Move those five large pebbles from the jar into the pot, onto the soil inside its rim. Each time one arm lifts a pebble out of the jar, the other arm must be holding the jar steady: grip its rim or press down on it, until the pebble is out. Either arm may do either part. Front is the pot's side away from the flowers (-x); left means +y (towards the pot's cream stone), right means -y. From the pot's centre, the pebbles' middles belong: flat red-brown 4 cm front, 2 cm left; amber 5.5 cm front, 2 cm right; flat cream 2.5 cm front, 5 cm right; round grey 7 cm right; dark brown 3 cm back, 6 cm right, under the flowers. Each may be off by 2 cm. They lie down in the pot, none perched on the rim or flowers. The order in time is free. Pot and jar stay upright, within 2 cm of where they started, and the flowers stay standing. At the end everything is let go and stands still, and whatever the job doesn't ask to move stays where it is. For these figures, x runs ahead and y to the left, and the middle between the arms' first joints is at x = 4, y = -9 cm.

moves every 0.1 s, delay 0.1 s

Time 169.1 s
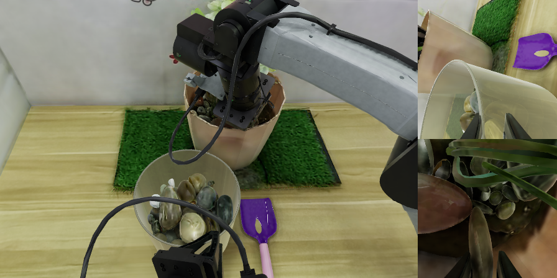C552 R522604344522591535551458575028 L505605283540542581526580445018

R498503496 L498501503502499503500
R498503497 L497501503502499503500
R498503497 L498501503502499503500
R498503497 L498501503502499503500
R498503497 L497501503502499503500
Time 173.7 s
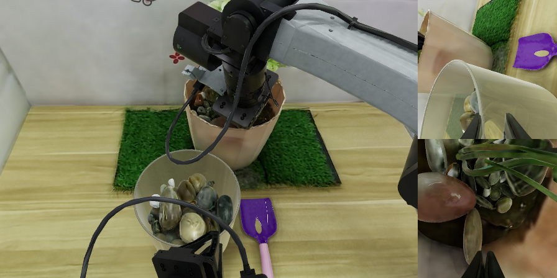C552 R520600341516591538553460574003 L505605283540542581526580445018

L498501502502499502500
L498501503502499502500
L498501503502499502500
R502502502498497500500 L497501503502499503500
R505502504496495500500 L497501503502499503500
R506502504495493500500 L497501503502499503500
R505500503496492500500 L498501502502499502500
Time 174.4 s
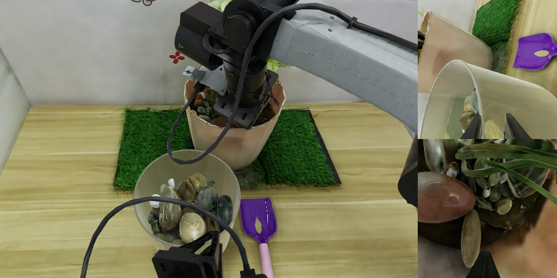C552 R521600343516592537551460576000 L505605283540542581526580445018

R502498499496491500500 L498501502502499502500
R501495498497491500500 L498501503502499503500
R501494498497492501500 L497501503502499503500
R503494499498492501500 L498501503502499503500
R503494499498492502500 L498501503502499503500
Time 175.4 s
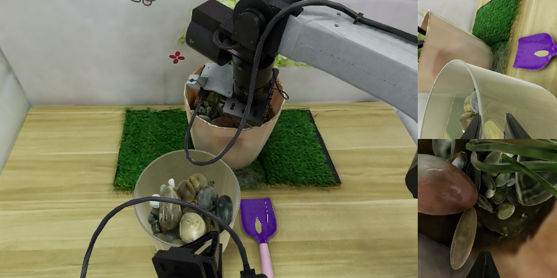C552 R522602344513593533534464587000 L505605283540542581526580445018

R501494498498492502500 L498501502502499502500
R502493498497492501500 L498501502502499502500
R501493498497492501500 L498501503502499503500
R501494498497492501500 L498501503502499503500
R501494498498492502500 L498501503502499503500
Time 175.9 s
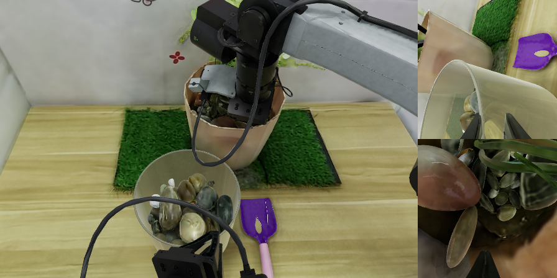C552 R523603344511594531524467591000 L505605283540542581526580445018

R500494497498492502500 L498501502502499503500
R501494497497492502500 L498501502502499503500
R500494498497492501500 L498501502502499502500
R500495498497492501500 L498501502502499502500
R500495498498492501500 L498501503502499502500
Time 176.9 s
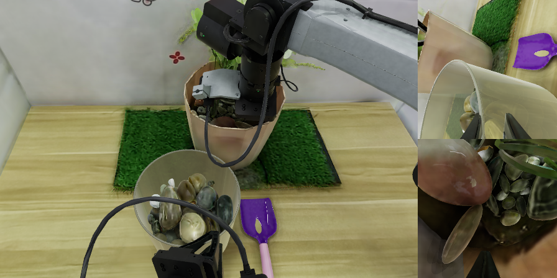C552 R523603344508596528507472596000 L505605283540542581526580445018

R499498497497493501500 L498501502502499502500
R500499498497493501500 L498501503502499502500
R500500498497493501500 L498501503502499503500
R500503498496492501500 L497501503502499503500
R499504498496492500500 L498501503502499503500
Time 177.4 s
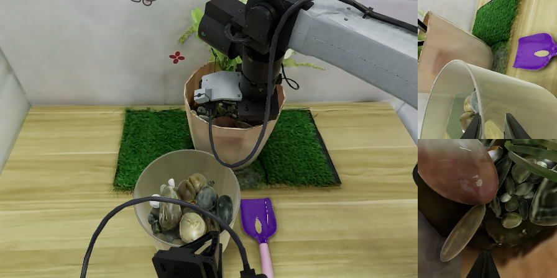C552 R524604344508596527498473596000 L505605283540542581526580445018

R499505497496492500500 L498501503502499503500
R498506497496493500500 L498501503502499503500
R498512498495494499500 L498501502502499503500
R498517498494495499500 L497501502502499503500
R499520496492497498500 L498501503502499502500
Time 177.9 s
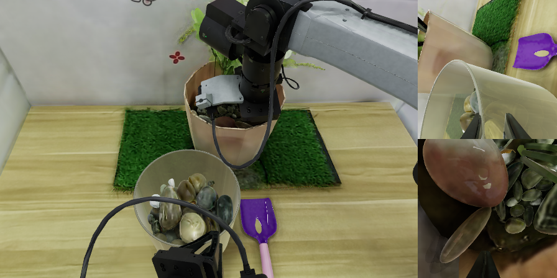C552 R523605344507597525490476596000 L505605283540542581526580445018

R500522493491498497500 L498501502502499502500
R493516490492499499500 L498501503502499503500
R485510487493499500500 L498501503502499503500
R484510487493499500500 L498501503502499503500
R484511489493499501500 L497501503502499503500
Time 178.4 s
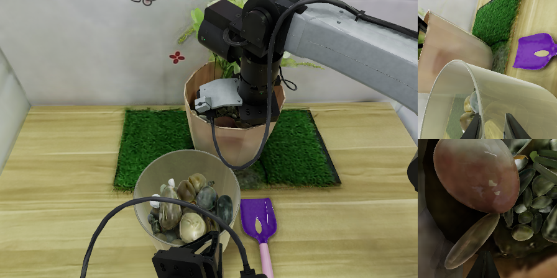C552 R523607343507598521488480597000 L505605283540542581526580445018

R487508489494499501500 L497501503502499503500
R488505489495499501500 L498501502502499503500
R489504490496499501500 L498501502502499502500
R489504492497500502500 L498501502502499502500
R490504493497500502500 L498501503502499502500
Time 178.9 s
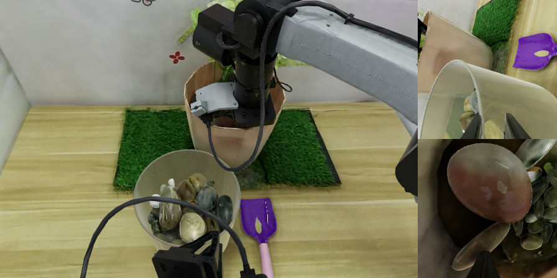C552 R521608341507598517486484598000 L505605283540542581526580445018

R491504493497500501500 L498501503502499502500
R492504493497500501500 L497501503502499503500
R491504494 L497501503502499503500
R492504495 L498501503502499503500
R495503497 L498501502502499503500
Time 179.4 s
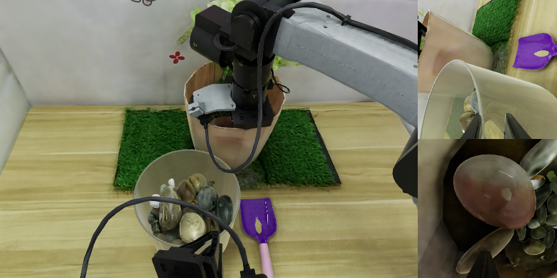C552 R520608340506599516487485598000 L505605283540542581526580445018

R498501499 L498501503502499503500
L498501502502499502500
L498501502502499502500
L498501503502499503500
L498501503502499503500
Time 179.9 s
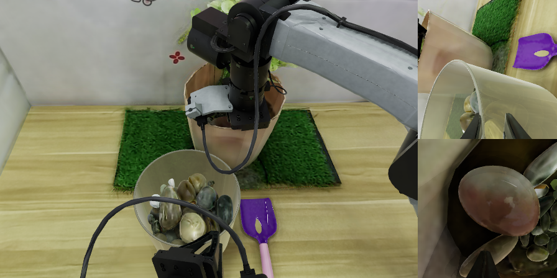C552 R519609339506599515487486598000 L505605283540542581526580445018

R501500499 L498501503502499503500
R501500497 L498501503502499503500
R501500497 L497501502502499503500
R502500497 L497501503502499503500
R503500497 L498501502502499502500
R503500498 L498501502502499502500
R503500498 L498501503502499502500
R503500498 L498501503502499502500
R503500498 L497501503502499503500
R502499498 L497501503502499503500
R502499498 L497501503502499503500
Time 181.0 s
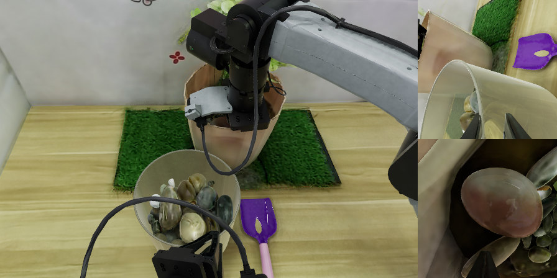C552 R519609339506599515487486598000 L505605283540542581526579445018

R502499499 L498501502502499503500
L498501502502499502500
L498501502502499502500
L498501502502499502500
L498501503502499502500
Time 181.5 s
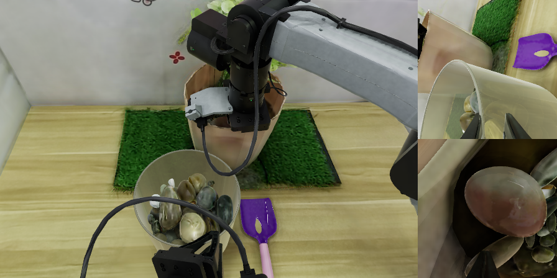C552 R519609338506599514488487598000 L505605283540542581526579445018

R502503499500499499500 L498501503502499502500
R502506498 L497501503502499503500
R500505499 L497501503502499503500
R498505501 L498501503502499503500
R498505501 L498501503502499503500
R497504502 L498501503502499503500
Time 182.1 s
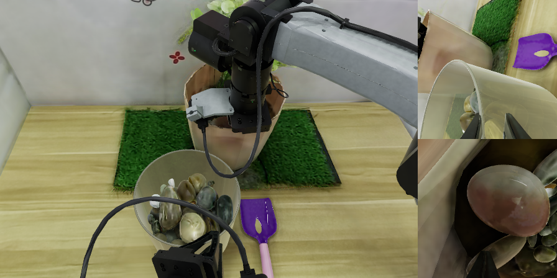C552 R519609338506599514487487598000 L505605283540542581526579445018

R497504502 L498501503502499503500
R497504502 L497501503502499503500
R497504502 L497501503502499503500
R497504502 L498501502502499503500
R497504502 L498501502502499502500
R497504503 L498501502502499502500
R497504503 L498501503502499502500
R498504502 L498501503502499502500
R499504502 L497501503502499503500
R501504501 L497501503502499503500
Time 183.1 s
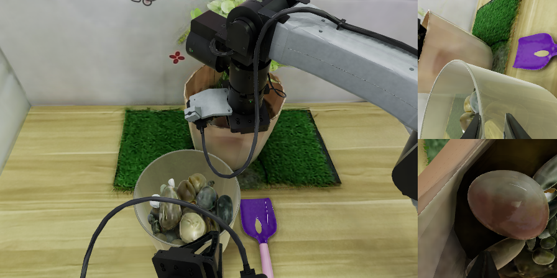C552 R519609338506599514486487598000 L505605283540542581526579445018

R501504501 L498501503502499503500
R501504501 L498501502502499503500
R501504501 L497501503502499503500
R501504501 L498501503502499502500
R501504501 L498501502502499502500
R501504500 L497501503502499503500
R501503500 L497501503502499503500
R501504500 L498501502502499502500
R508498504501500499500 L498501502502499502500
R514493507 L498501503502499503500
R517486506503499499500 L498501503502499503500
R518479505504499500500 L498501502502499503500
R516474503505499501500 L498501502502499503500
R513468500506499503500 L498501503502499502500
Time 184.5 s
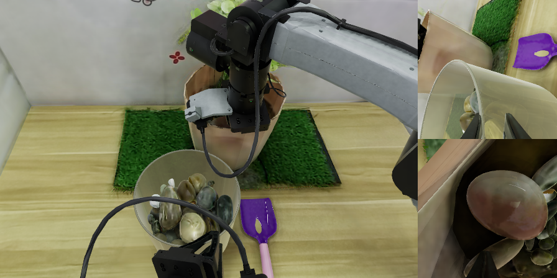C552 R519609338506599515485486598000 L505605283540542581526579445018

R512468501506500504500 L498501503502499502500
R512469500506500504500 L497501503502499503500
R510470500505500504500 L497501503502499503500
R510470499504500504500 L498501503502499503500
R509470500505500505500 L498501502502499503500
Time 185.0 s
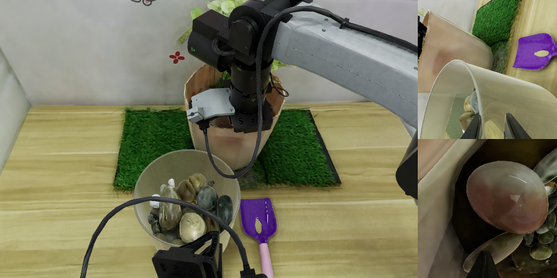C552 R520609338507598516484485598000 L505605283540542581526579445018

R508470501505500505500 L498501503502499503500
R507472500504501505500 L498501503502499502500
R504477500503501505500 L498501502502499502500
R501485500502500504500 L497501503502499503500
R499492500 L497501503502499503500
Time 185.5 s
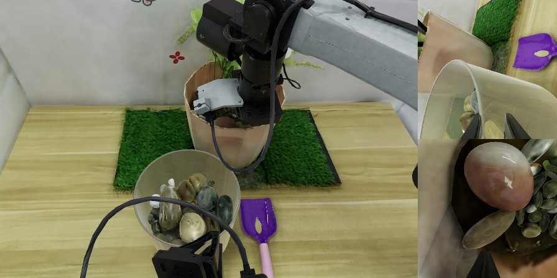C552 R522602339504598520485481597000 L505605283540542581526579445018

R499497499 L498501503502499503500
R498499499 L498501502502499502500
L498501502502499503500
L498501503502499503500
L498501502502499502500
L498501502502499502520
L498501503502499503520
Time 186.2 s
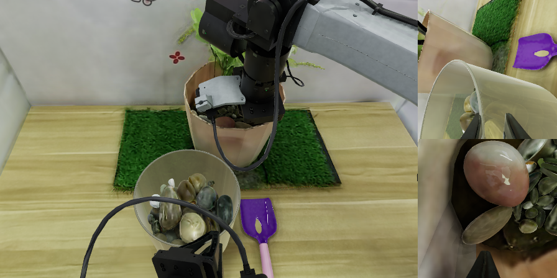C552 R522602339504598520484481597000 L505605284540542582526580446027

L499501501502499502510
hold
hold
hold
R502487502503500502500 L501499499
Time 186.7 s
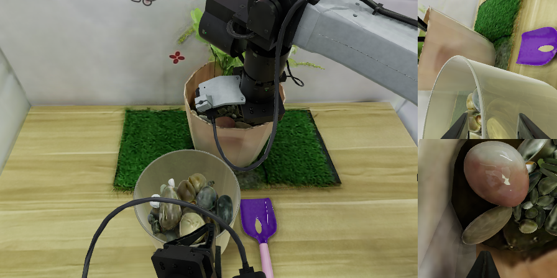C552 R522601339504598520484481597000 L504606284538542583525581447037

R505475504505499504500 L501498499
R509463505508498505500 L501498499
R513456506509498506500 L501498499
R512460506509496507500 L499491493
R510467507509494508500 L497483487501499497500
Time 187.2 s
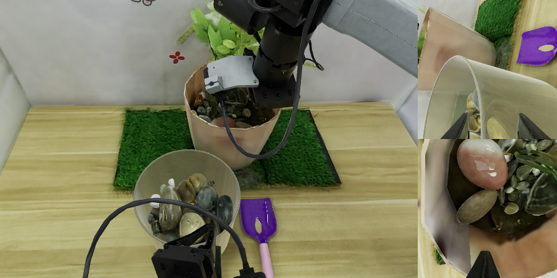C552 R525590339497596526485474595000 L504606284537542583523582448037

R504485487509487513500 L497475483500499494500
R500502465508481517500 L499469482499498490500
R509516445504476515500 L503462479496499488500
R514521440503475514500 L507458476493500487500
R514525438503475514505 L507468482482500490500
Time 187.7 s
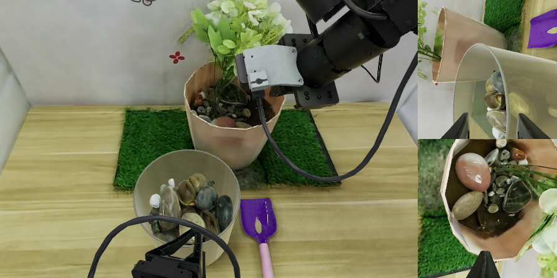C552 R530581331464584540479451585000 L499595278534539585515588454037

R512528437504476514505 L505480489473499495500
R511528436506478512511 L500494496464500504500
R510528436508481511511 L499502500458503510500
R507528440510488509519 L498509500454506514508
R506528446512495506514 L499512497452510515508
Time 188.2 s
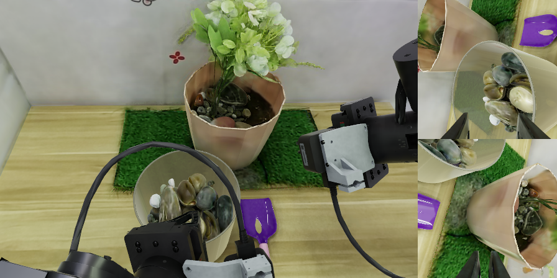C552 R536585305435565538472432568017 L497589283523567570522567429041

R498527450514501502521 L503511495451513512518
R494525456516507499515 L507510494451515508514
R479515462517511495509 L510507496451515502518
R500500500500500500500 L500500500500500500512
R500500500500500500500 L500500500500500500506
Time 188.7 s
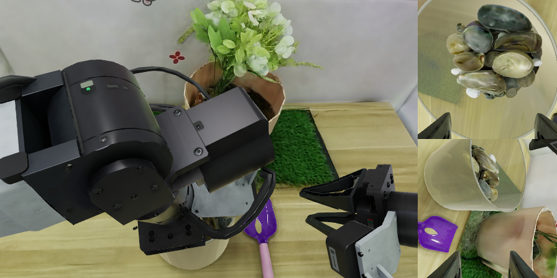C552 R535588289428558538469424557039 L491595290504595531516530406069

L498496500502497498500
L499496504497496497500
L508494498497501495500
L508494497497501494500
L509494496497502494500
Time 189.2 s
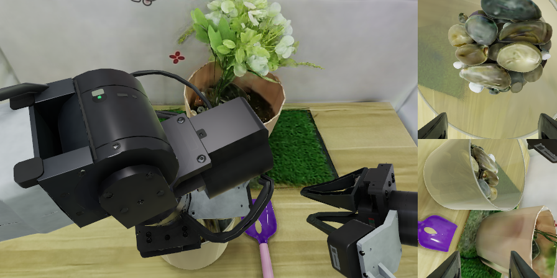C552 R535588289428558538469424557040 L488595291500593535518535408070

L509493496497502494500
L509494495497502495500
L507497496498502496500
L504499497498501497500
L503500498
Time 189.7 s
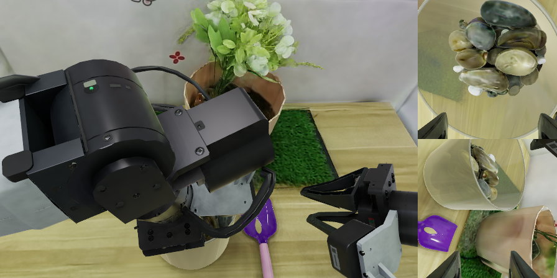C552 R535588289428558538469424557040 L490594290504594534518532407070

L502499499
hold
hold
hold
hold
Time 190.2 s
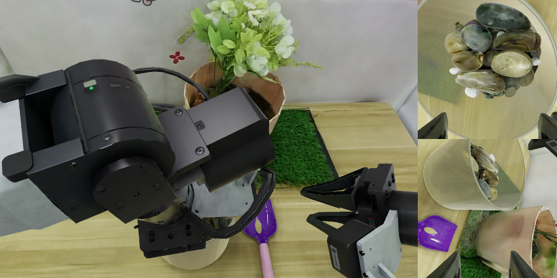C552 R535588289428558538469424557040 L491594290505594533518531407070

hold
L504499498495502499500
L509498497488505497500
R493501504500503496500 L512500497481507496500
R486503507500507491500 L513505496475509496500
R475502506504509488500 L512508496471510496500
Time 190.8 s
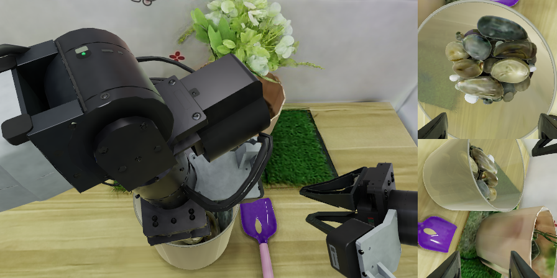C552 R533588289429559538468425558040 L493592292511597524518522404070

R470502505508512487500 L512507496470510495500
R468499499512511489500 L509507499471510494500
R470498495515510492500 L507508502472509494500
R474497490516507496500 L505509505475507495500
R477499488516506497500 L505510507478505496500
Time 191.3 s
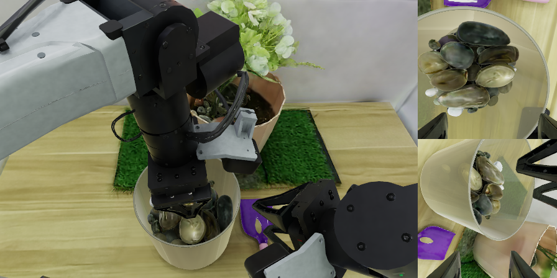C552 R517591284442566548457426552040 L494594296516598486514484402070

R484498490514505499500 L506513500485504497500
R487497493512505500500 L506516493491504498500
R494495499508505501500 L505512490494503499500
R497494503506504502500 L501511490494502501500
R499495505504503502500 L500508491494501501500
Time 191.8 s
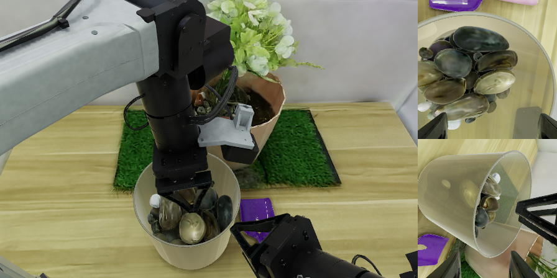C552 R512592279445562555456422544040 L495597298518596477511475404070

R500496504503502501500 L500508492495501501500
R500497503503502500500 L500508492495501501500
R500497503503502500500 L500508492495501501500
R500498502 L500507494496501501500
L501505496497501501500
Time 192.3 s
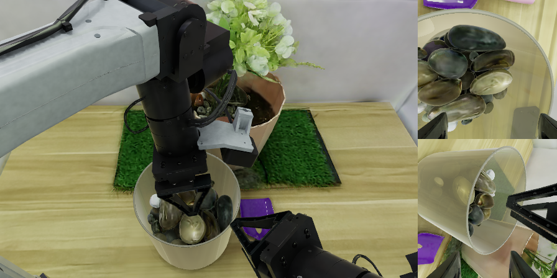C552 R512590280445560558458420543040 L495598296518595475511472405070

L501503497
L501502498
L500501499
hold
hold
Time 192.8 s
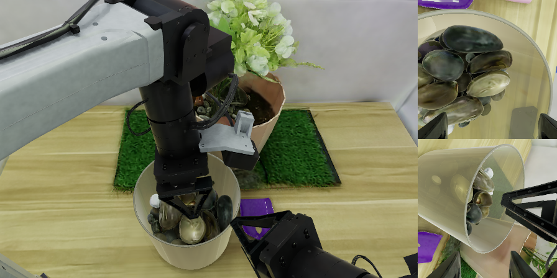C552 R512590280446559559458420543040 L496599296517595473511471405070

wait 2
R501516503499499498500 L496504500503501502500
R502532506499498497500 L492508500507502504500
R502542509499498496500 L493514498506502504500
R505550512499497492500 L494516497505501503500
R501539513500498494495 L497514497502500502500
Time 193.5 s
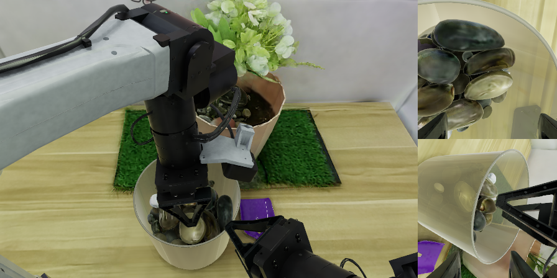C552 R510596281443558558461419543040 L495604294513595473509471405070

R498531512500499494495 L499512497
R496523510500499495493 L500506500
R496518509500499497493 L499501501502498501500
R499514507500499497493 L498498502502497501500
R503513505500499497493 L498498503503498501500
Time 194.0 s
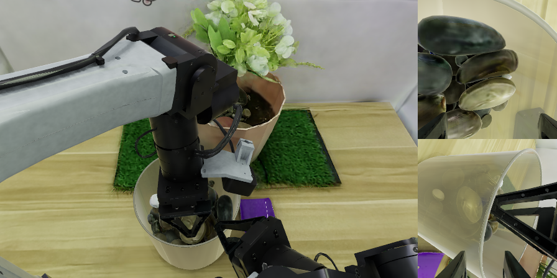C552 R507601284443558559461418543028 L495608293512595472508471405070

R505513504499499496493 L498498503503498500500
R505512504499499497495 L498498503503498500500
R505512504499499496500 L498497503502498500500
R505512504499499496500 L498497502
R505511503500499497500 L499497502
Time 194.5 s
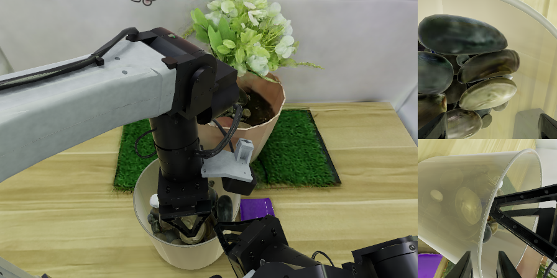C552 R507602285444559559460419543021 L495608293512595472509471405070

R504509501 L499498502
R502505500500499499495
R501501501500500500495
R500499501500500500495
hold
